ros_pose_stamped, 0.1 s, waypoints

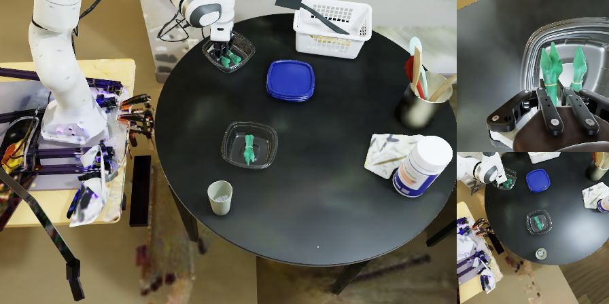R 481 247 37, -1 0 -100, 75 66 -1, 23. Camera 464 -888 1241, 2 51 -86, 100 -4 -1
pose: {position: {x: 0.4809, y: 0.2472, z: 0.0371}, orientation: {x: -0.413, y: -0.911, z: 0.004, w: 0.006}}
gripper: {position: 0.0226}

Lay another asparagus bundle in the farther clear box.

pose: {position: {x: 0.4889, y: 0.2488, z: 0.0312}, orientation: {x: -0.413, y: -0.911, z: 0.000, w: -0.001}}
gripper: {position: 0.0358}
